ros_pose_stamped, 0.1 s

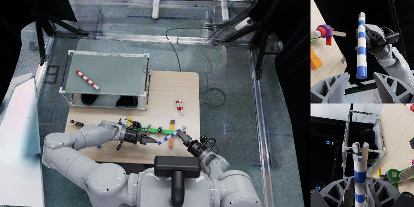R 291 -48 154, 67 72 -15, -4 -17 -98, 16. L 246 67 142, -14 -98 -16, -38 -10 92, 35. Camera -23 53 1304, 38 2 -92, 5 -100 0
right_pose: {position: {x: 0.2911, y: -0.0475, z: 0.1541}, orientation: {x: -0.717, y: 0.246, z: -0.266, w: 0.596}}
right_gripper: {position: 0.0158}
left_pose: {position: {x: 0.2460, y: 0.0670, z: 0.1418}, orientation: {x: 0.737, y: -0.194, z: 0.073, w: 0.644}}
left_gripper: {position: 0.0354}

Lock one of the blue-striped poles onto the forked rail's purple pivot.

right_gripper: {position: 0.0009}
left_pose: {position: {x: 0.2458, y: 0.0581, z: 0.1418}, orientation: {x: 0.736, y: -0.192, z: 0.075, w: 0.645}}
left_gripper: {position: 0.0355}
